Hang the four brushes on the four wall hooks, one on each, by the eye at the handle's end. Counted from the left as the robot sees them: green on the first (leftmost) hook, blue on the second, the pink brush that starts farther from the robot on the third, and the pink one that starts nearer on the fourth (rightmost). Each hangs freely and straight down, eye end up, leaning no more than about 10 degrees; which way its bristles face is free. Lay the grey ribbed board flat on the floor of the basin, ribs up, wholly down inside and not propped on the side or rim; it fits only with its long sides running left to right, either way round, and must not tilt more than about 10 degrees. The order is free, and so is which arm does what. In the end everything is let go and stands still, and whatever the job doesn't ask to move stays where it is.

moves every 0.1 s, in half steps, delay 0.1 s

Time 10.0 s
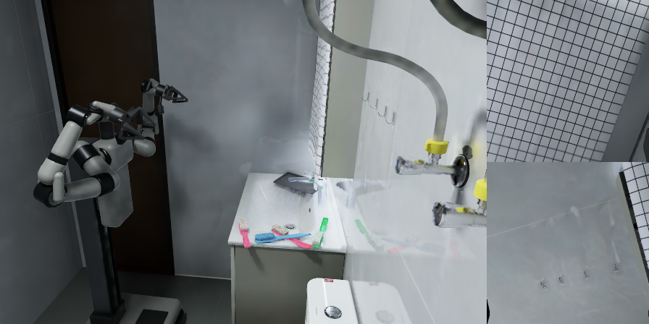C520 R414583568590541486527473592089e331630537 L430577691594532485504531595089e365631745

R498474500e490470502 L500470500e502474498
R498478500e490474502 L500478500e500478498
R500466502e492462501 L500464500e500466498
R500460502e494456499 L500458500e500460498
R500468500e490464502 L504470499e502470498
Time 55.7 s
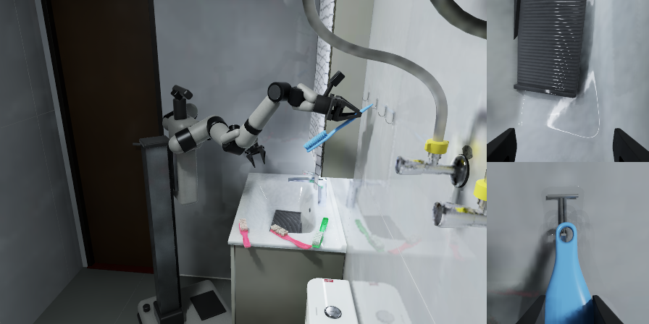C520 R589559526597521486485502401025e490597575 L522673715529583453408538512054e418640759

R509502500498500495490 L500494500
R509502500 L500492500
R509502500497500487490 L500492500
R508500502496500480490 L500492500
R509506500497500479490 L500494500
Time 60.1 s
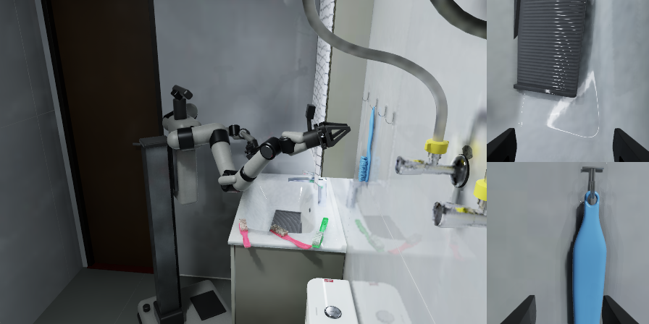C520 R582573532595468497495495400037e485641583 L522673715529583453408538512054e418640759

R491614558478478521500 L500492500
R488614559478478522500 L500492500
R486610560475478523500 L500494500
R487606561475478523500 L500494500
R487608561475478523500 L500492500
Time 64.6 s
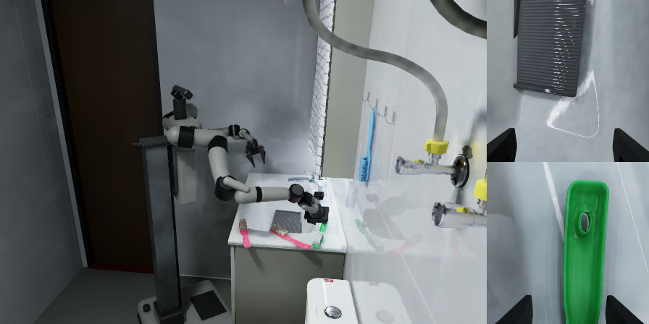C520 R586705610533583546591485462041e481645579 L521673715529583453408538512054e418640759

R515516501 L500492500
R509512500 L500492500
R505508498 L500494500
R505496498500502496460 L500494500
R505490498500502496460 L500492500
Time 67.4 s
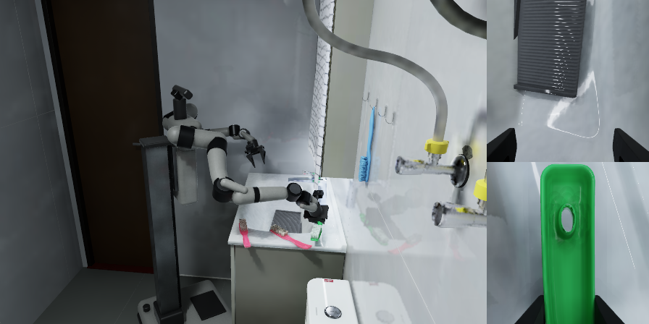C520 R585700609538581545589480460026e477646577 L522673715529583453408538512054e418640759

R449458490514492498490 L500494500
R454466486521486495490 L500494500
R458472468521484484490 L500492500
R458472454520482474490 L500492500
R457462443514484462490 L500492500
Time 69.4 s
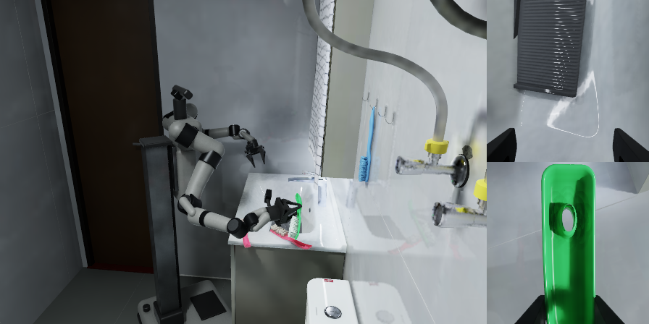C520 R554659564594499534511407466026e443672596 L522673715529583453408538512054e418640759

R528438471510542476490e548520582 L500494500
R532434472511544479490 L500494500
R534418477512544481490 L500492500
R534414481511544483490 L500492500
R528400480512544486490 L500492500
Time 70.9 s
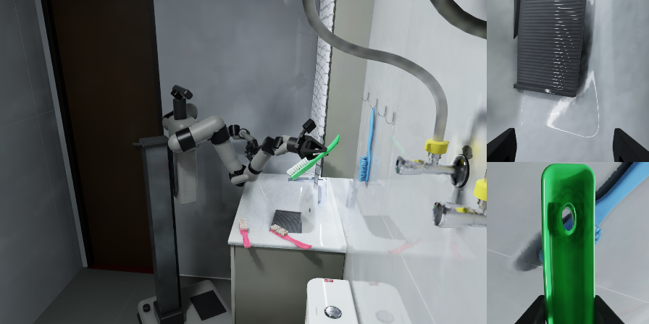C520 R573595550582504443459435436026e497651636 L522673715529583453408538512054e418640759

R541362498544492502490 L500494500
R531360491545490500490 L500494500
R525356490545490500490 L500492500
R513368488542490501490 L500492500
R506376492542488501490 L500494500
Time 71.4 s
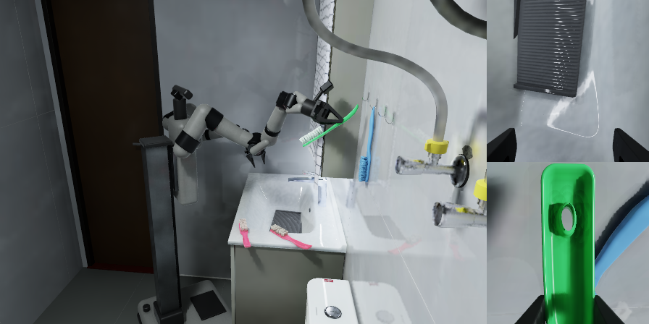C520 R583568548584529455467464413026e513612630 L522673715529583453408538512054e418640759

R502404496536490500490 L500494500
R498420504528492498490 L500492500
R499448506517494497490 L500492500
R503468508510494498490 L500494500
R502482505505496498490 L500494500
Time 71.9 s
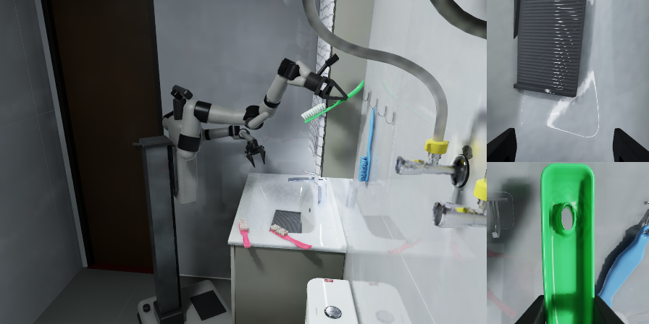C520 R583550548587539469472486405026e510584623 L522673715529583453408538512054e418640759

R504488506 L500492500
R503488504 L500492500
R503490504 L500494500
R503490504 L500492500
R503490504 L500492500
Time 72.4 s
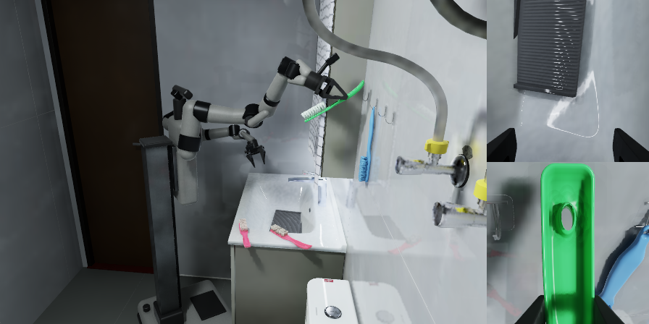C520 R584550548587540470473488405026e509582622 L522673715529583453408538512054e418640759

R503490504 L500492500
R501490503 L500494500
R501492503 L500492500
R501492503 L500492500
R502494501 L500494500
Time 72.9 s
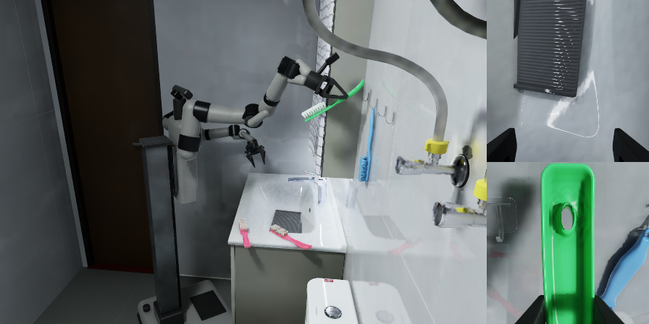C520 R584550549587539471473488404026e509582622 L522673715529583453408538512054e418640759

R502494501 L500494500
R500494500 L500492500
R500494500 L500492500
R500494500 L500492500
R500494500 L500494500
R500494500 L500494500
R500494500 L500494500
R503500513 L500492500
R505506525 L500492500
R512516538 L500494500
R516524539 L500494500
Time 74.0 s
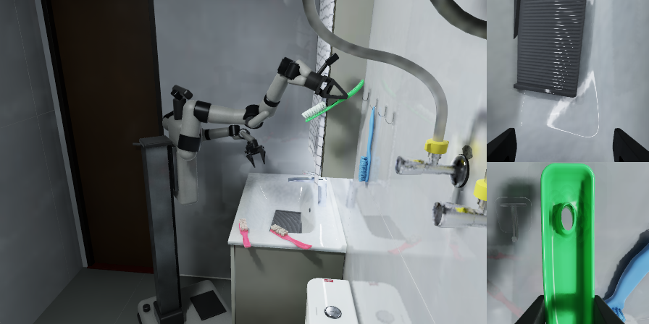C520 R585551552588539472474488404026e510584624 L522673715529583453408538512054e418640759

R515522537500500500490 L500492500
R514520530499500497490 L500492500
R512516517498502495490 L500492500
R512514506498502495490 L500494500
R511510501498502495490 L500492500
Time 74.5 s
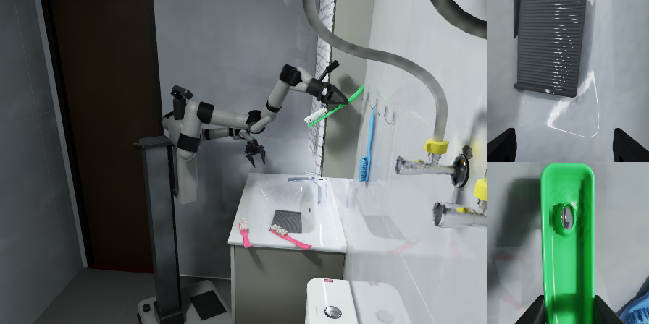C520 R588556559589537472474489404026e512591630 L522673715529583453408538512054e418640759

R508504497498502495490 L500492500
R506498496 L500492500
R504498496497500496490 L500494500
R502496496 L500494500
R500498496 L500492500
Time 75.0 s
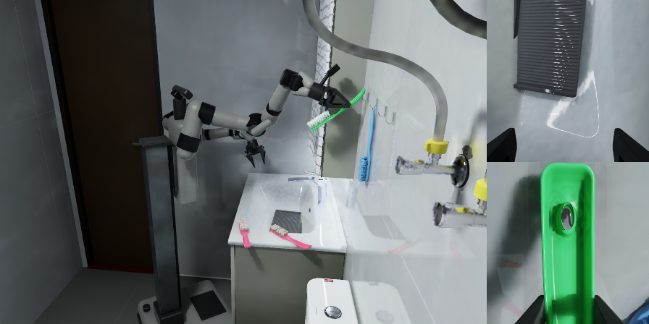C520 R590559560590534472474490404026e512594631 L522673715529583453408538512054e418640759

R500496496 L500492500
R502496496 L500494500
R502496496e498488508 L500494500
R501496498 L500492500
R498492499 L500492500
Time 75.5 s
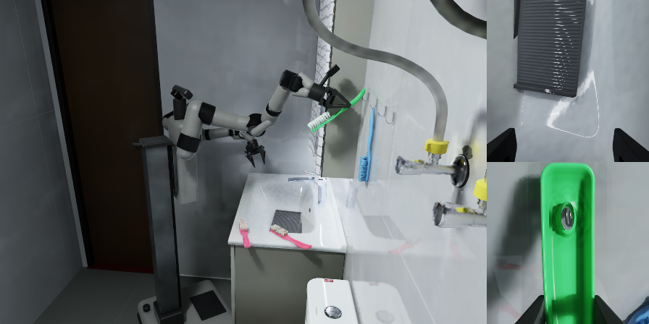C520 R590559559590533472474489404026e512594632 L522673715529583453408538512054e418640759

R500492500 L500494500
R500492500 L500494500
R498492499 L500492500
R500492500 L500492500
R500494500 L500492500
R500494500 L500494500
R500496496 L500494500
R500496491 L500492500
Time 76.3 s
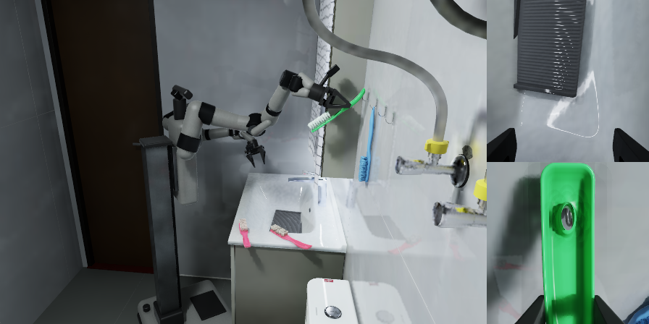C520 R590559559590533472474489404026e512594632 L522673715529583453408538512054e418640759

R500496491501500498490 L500492500
R503496495 L500492500
R502494496 L500492500
R502490501 L500494500
R500490500 L500494500
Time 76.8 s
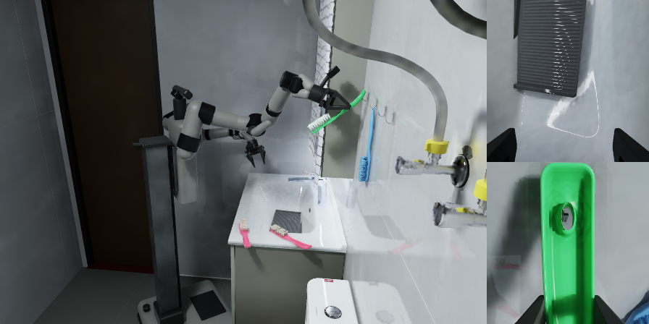C520 R590560558590533471473489404026e512594632 L522673715529583453408538512054e418640759

R500490500 L500494500
R502490501 L500492500
R500490500 L500492500
R498490499 L500492500
R498492499 L500494500
R500492500 L500494500
R500492500 L500492500
R500492500 L500492500
R500492500 L500494500
R500492500 L500494500
R500492500 L500492500
R500492500 L500492500
R500494500 L500492500
R500494500 L500494500
R504494500501500498490 L500494500
R506494496 L500492500
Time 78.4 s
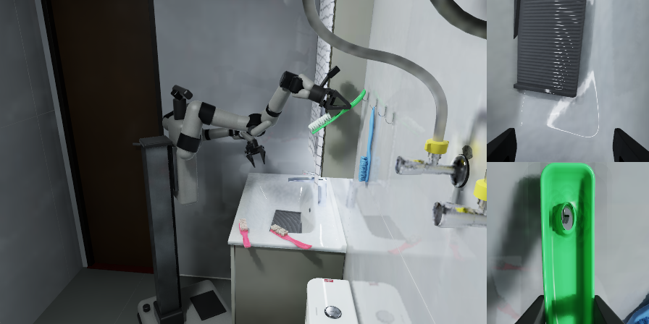C520 R590560558590532472474490404026e512594632 L522673715529583453408538512054e418640759

R504496496499502497490 L500492500
R504498496 L500492500
R505502498499500497490 L500494500
R505502498 L500494500
R505502498499500497490 L500492500
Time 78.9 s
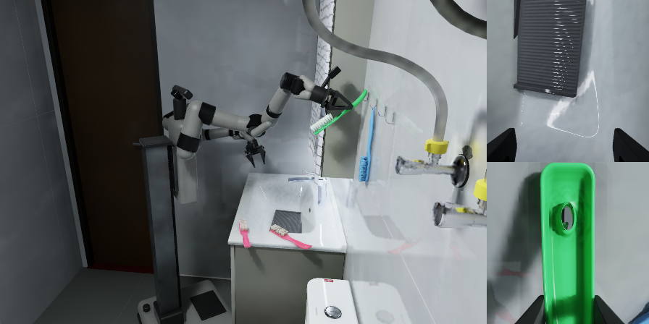C520 R592560558591530471473490404026e512595632 L522673715529583453408538512054e418640759

R506500501 L500492500
R506502501500500496490 L500494500
R507502499 L500494500
R505506498500500491490 L500492500
R507506499498500486490 L500492500
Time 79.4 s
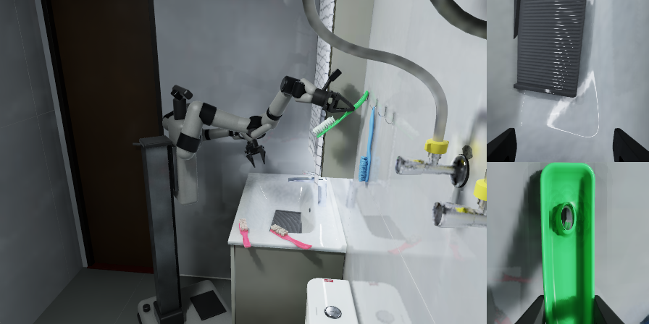C520 R593561558592527471473490404026e513597632 L522673715529583453408538512054e418640759

R512514499498502481490 L500492500
R513512500497500479490 L500494500
R515510501497500476490 L500494500
R516510499496500473490 L500492500
R515510501497500471490 L500492500
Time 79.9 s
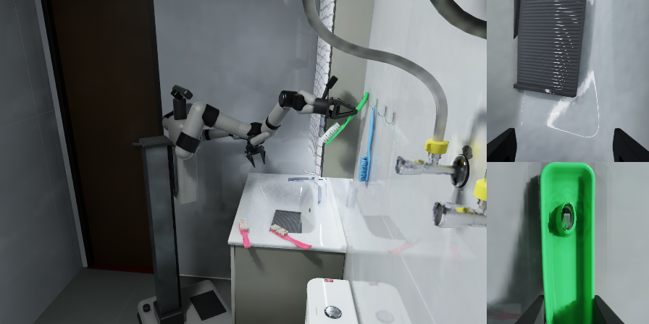C520 R596564557596506471472493404026e513606636 L522673715529583453408538512054e418640759

R513510500498500472490 L500494500
R513506500497500471490 L500494500
R515504501497500471490 L500492500
R516508499498500472490 L500492500
R518508500498500472490 L500492500
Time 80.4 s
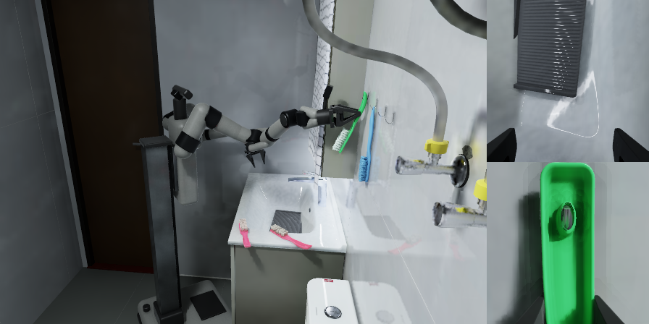C520 R599565557594479471470498405026e512613639 L522673715529583453408538512054e418640759

R512506499498500486490 L500494500
R506506501 L500494500
L500492500
L500492500
L500492500
L500494500
L500494500
R502496501 L500492500
R500496500 L500492500
R500496500 L500492500
R500494500 L500494500
R500494500 L500494500
R500494500 L500492500
R500494500500500500514 L500492500
R500492500500500500513 L500494500
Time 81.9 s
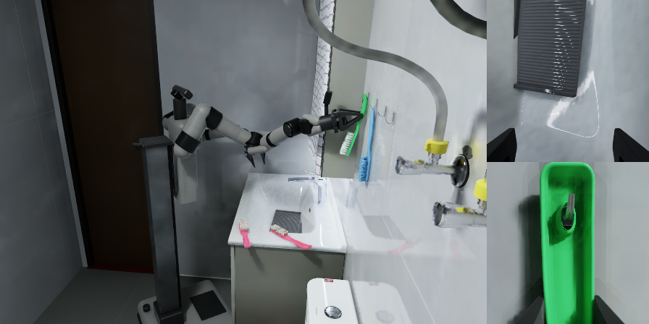C520 R601566557591470472470500405026e511616640 L522673715529583453408538512054e418640759

R500492500500500500512 L500494500
R500490500 L500492500
R500492500 L500492500
R500492500 L500494500
R500492500 L500494500
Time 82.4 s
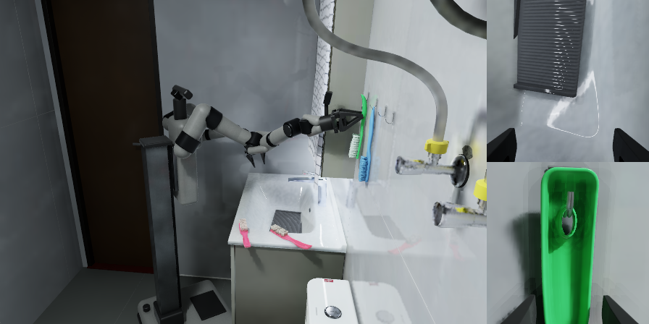C520 R601566557591470472470500405037e511616640 L522673715529583453408538512054e418640759

R493492501 L500492500
R486492502 L500492500
R469494504 L500492500
R455498504 L500494500
R447508507503502504500 L500494500
R445520511504500504500 L500492500
R450544511506502510500 L500492500
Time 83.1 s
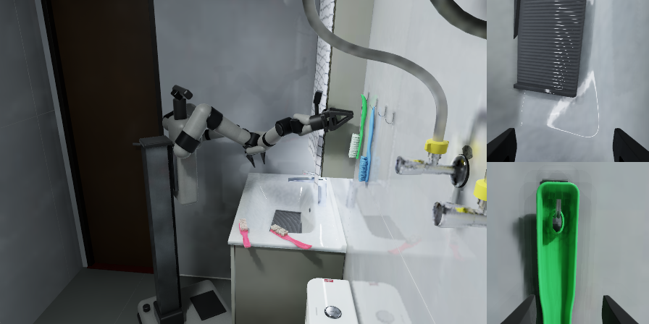C520 R591566558591470471470500405036e510619645 L522673715529583453408538512054e418640759

R455564509509504513500 L500494500
R462590510514506521500 L500494500
R462606508517508524500 L500492500
R462614510518510527500 L500492500
R463620511519510530500e472520542 L500494500
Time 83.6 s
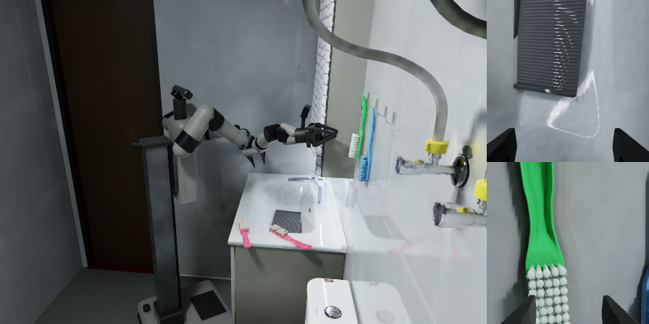C520 R580586559592487463463505407036e505624656 L522673715529583453408538512054e418640759

R467620517522512531504e472514542 L500494500
R469622518523514530504 L500492500
R470620519523516530500 L500492500
R470622520522516531500 L500494500
R470618523522516531500 L500494500
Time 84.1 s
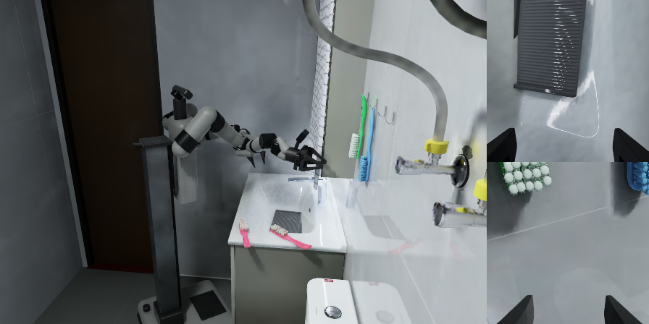C520 R572617563587518454452512413039e498627666 L522673715529583453408538512054e418640759

R471618526522518531500 L500492500
R475618528521518533500 L500492500
R479622532521516533500 L500492500
R478620531522514531500 L500494500
R474620529522514531500 L500492500
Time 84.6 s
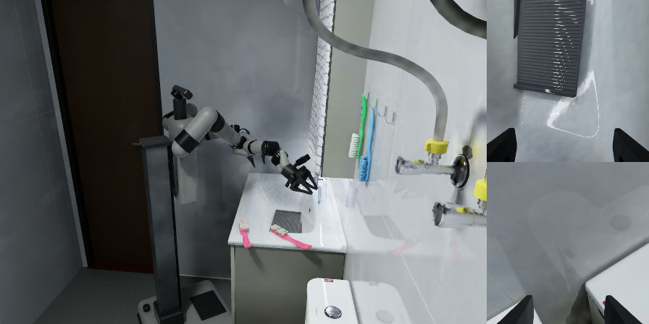C520 R566647569571548448436512424039e494627671 L522673715529583453408538512054e418640759

R474616529520516532500 L500492500
R473616531520516532500 L500494500
R475612532521514529500 L500494500
R471608526520514528500 L500492500
R473588518513514522500 L500492500
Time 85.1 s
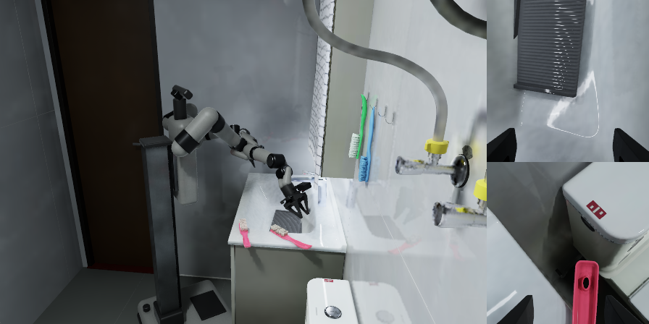C520 R560678577547574452425505434039e493629671 L522673715529583453408538512054e418640759

R477572515511512519500 L500492500
R484544510507508513500 L500494500
R490524506504506509500 L500494500
R493506501 L500492500
L500492500
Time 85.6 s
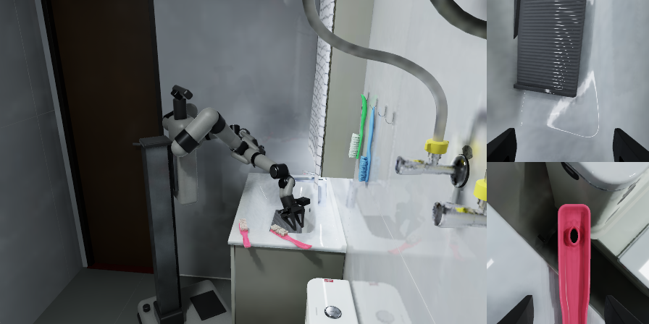C520 R556693580534582454420500440039e494631668 L522673715529583453408538512054e418640759

R498494499 L500494500
R498494499 L500494500
R498494499 L500492500
R498494499 L500492500
R500494500 L500494500
R500494500 L500494500
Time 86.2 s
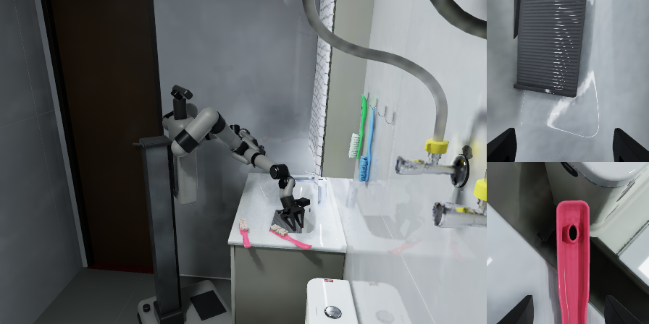C520 R556693580534582454420500441039e494631668 L522673715529583453408538512054e418640759

R500494500 L500492500
R500494500 L500492500
R500494500 L500494500
R500494500 L500494500
R500492500 L500492500
R499516497 L500492500
R499540493500498500500 L500494500
R495552488 L500494500
R494550486 L500492500
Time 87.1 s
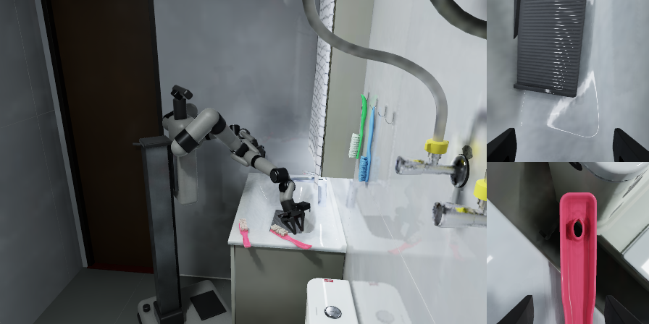C520 R556700580534583456420501440039e494633666 L522673715529583453408538512054e418640759

R499536488 L500492500
R499530493 L500494500
R499518493 L500494500
R498510495 L500492500
R501498494498498499461 L500492500
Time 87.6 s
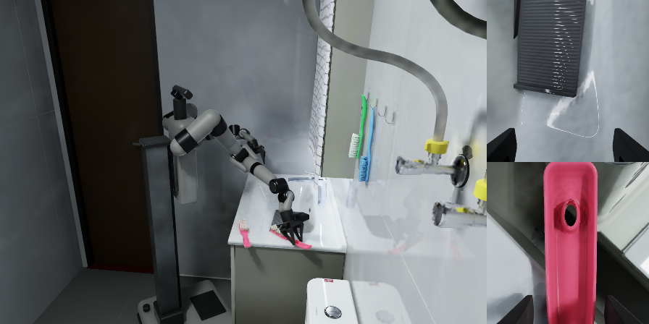C520 R556709579533583456420500440039e494638663 L522673715529583453408538512054e418640759

R500494496498498499461 L500492500
R502492496498498499475 L500494500
R502490496498498499476 L500494500
R502490496498498499476 L500492500
R503492499 L500492500
R503492499 L500494500
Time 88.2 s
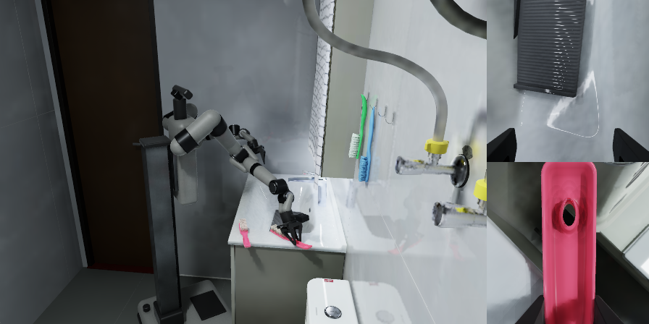C520 R555710579534583456420500440025e494638663 L522673715529583453408538512054e418640759

R501492498 L500494500
R501492498 L500492500
R500492500 L500492500
R500492500 L500492500
R500492500 L500494500
R500494500 L500492500
R500492500 L500492500
R500492500 L500494500
R500492500 L500494500
R500492500 L500494500
R500492500 L500492500
R499488502 L500492500
R499482502 L500494500
R500468504 L500494500
R498454504 L500492500
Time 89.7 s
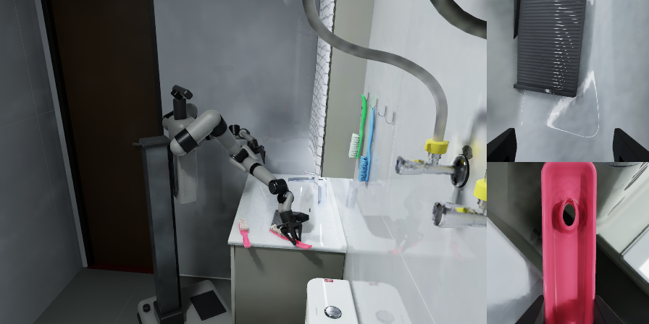C520 R555709579534583455421499439025e494638664 L522673715529583453408538512054e418640759

R504436506 L500492500
R505428507 L500492500
R507414499502498496490 L500494500
R507404495500496496490 L500494500
R510388485498496495490 L500494500
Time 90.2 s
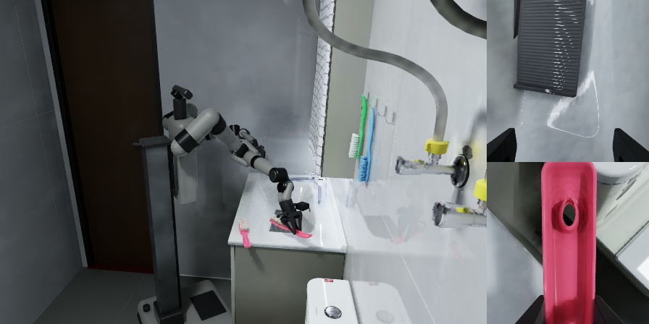C520 R555695578535583455422499438025e494633667 L522673715529583453408538512054e418640759

R513378484500494496490 L500492500
R515370479500494496490 L500492500
R512362468496496494490 L500494500
R510362467497496492490 L500494500
R508364471500496491490 L500492500
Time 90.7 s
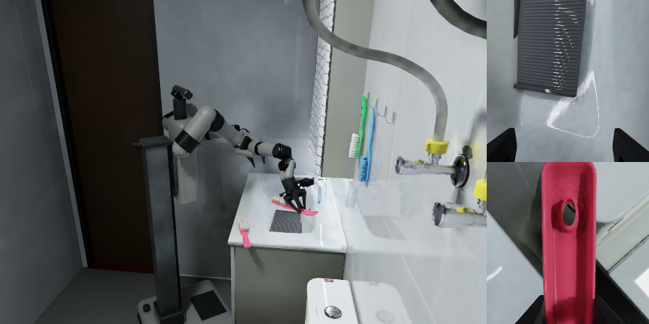C520 R557667574539581456426500433025e499624666 L522673715529583453408538512054e418640759

R511364470498494490490 L500492500
R515362470498494490490 L500492500
R521368472499490488490 L500494500
R522368471499488488490 L500494500
R518384473498488490490 L500492500
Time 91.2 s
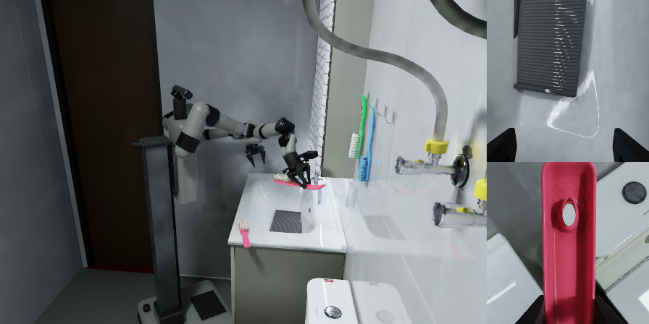C520 R560636566547577458431503428025e504609661 L522673715529583453408538512054e418640759

R515404479498490490490 L500492500
R509438487499492493490 L500494500
R505460489500494496490 L500494500
R503480495 L500492500
R501488498 L500492500
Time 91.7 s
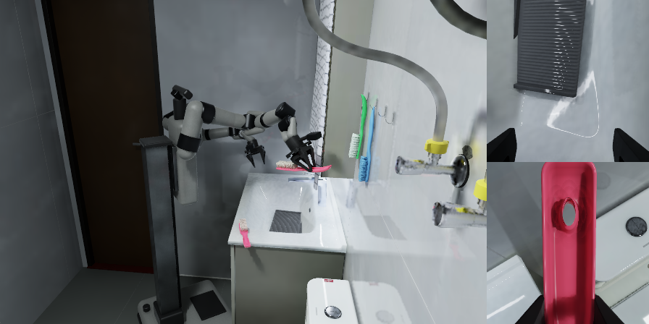C520 R563620563554574460436505423025e505598657 L522673715529583453408538512054e418640759

R500490500 L500492500
R500492500 L500494500
R500492500 L500494500
R500492500 L500492500
R500492500 L500492500
R500494500 L500492500
R500494500 L500494500
R500492500 L500494500
R500492500 L500494500
R500492500 L500492500
R500494500 L500492500
R500494500 L500494500
R500494500 L500494500 B502495495
R500494500 L500492500 B503491492
R500494500 L500492500 B505487488
R501494498 L500494500 B506483487
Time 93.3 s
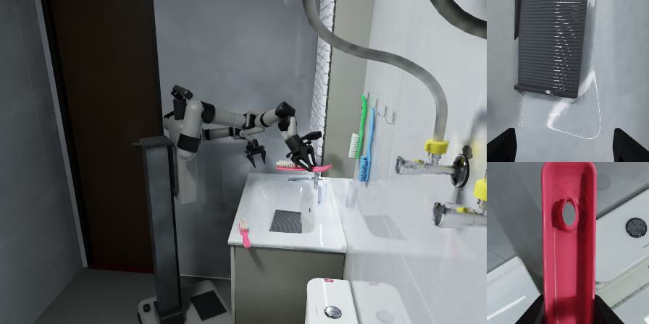C520 R563620561554574460436506423025e506598655 L523673714529583453409538513054e419640758

R501494498 L500494500 B506482487
R500492500 L500492500 B506482487
R500492500 L500492500 B506482487
R500492500 L500494500 B506482487
R500494500 L500494500 B506482487
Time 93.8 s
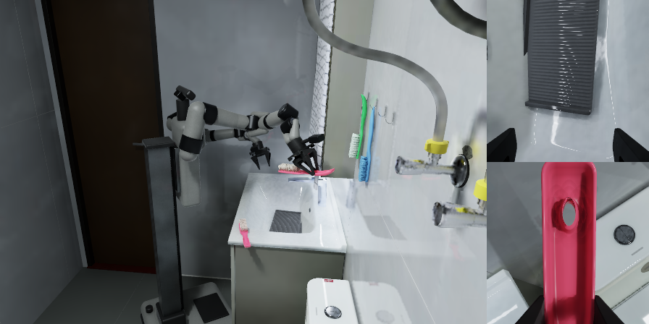C520 R563620552553574458434506426025e510598648 L528673706527583452409538516054e427640754

R500494500 L500492500 B506482487
R500492500 L500492500 B506483487
R500492500 L500494500 B506483487
R500494500 L500494500 B506483487
R500494500 L500492500 B506482487
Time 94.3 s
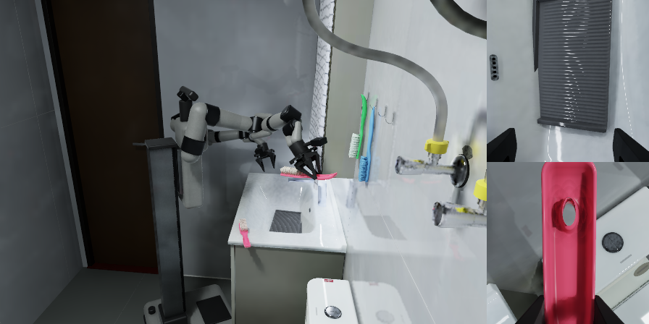C520 R563620542551574457431506428025e513598641 L534673698525583451410538519054e434640749

R500492500 L500492500 B506482487
R500492500 L500494500 B506482488
R500492500 L500494500 B506482488
R500494500 L500492500 B506482487
R500494500 L500492500 B506482487
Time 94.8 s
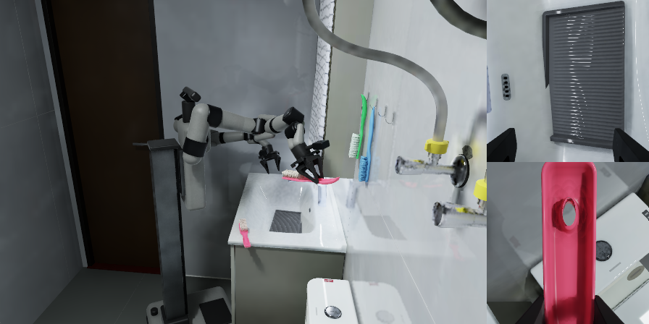C520 R563620533550574455429506430025e517598633 L539673689523583450410538522054e441640745

R500492500 L500494500 B505487491
R500492500 L500494500 B503491495
R500494500 L500492500
R500494500 L500492500
R500492500 L500492500
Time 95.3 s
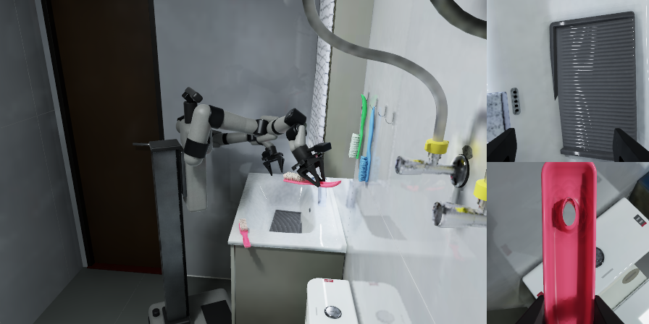C520 R563620527549574454427506432025e519597628 L542673684522583450411538524054e445640741

R500492500 L500494500
R500494500 L500494500
R503478497498498499490 L500492500
R505462491499494497490 L500492500
R513424481494486492490 L500494500
R516394472492478487490 L500494500
R518380466491474484490 L500492500
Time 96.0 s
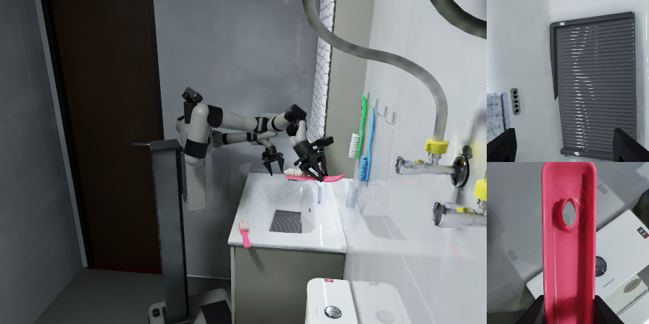C520 R565612525554571456432506427025e519593625 L542673684522583450411538524054e445640741

R521374465489470483490 L500492500
R519374464489468483490 L500492500
R519374464488468481490 L500494500
R515374463488468481490 L500494500
R517376464488468481490 L500492500
